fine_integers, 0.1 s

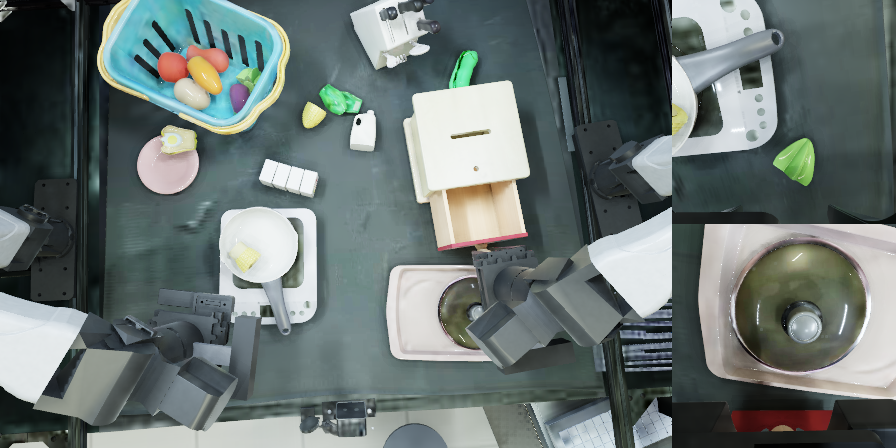R -100 -222 61, 8 1 -100, -7 100 0, 23. L -163 238 88, 1 -9 -100, -98 21 -3, 74. Camera -114 4 721, 13 -1 -99, -11 -99 -1
-9950,-22243,6094,-1036,30603,71,2261,-16291,23843,8811,19478,-24051,1178,7400

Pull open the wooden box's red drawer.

-11154,-22091,6191,-550,30705,50,2034,-17737,23203,8404,20604,-22335,1294,7400
